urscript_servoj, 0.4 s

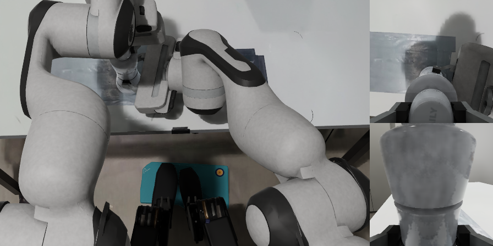R joints 5 52 20 -82 89 130 -88, 696 137 71, 17 96 -21, 98 -18 0, 51. L joints -20 32 15 -82 -9 113 37, 698 144 179, 0 -1 -100, 7 -100 1, 39. Camera 139 7 1127, 37 0 -93, -1 -100 0
servoj([0.0941, 0.9124, 0.3514, -1.4304, 1.5539, 2.2605, -1.5403]) # right
rq_move(89) # right
servoj([-0.3501, 0.5561, 0.2665, -1.4316, -0.1584, 1.9641, 0.6459]) # left
rq_move(127) # left

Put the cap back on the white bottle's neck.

servoj([0.0941, 0.9117, 0.3509, -1.4300, 1.5545, 2.2620, -1.5403]) # right
rq_move(103) # right
servoj([-0.2833, 0.5415, 0.1738, -1.4489, -0.0878, 1.9855, 1.2008]) # left
rq_move(143) # left
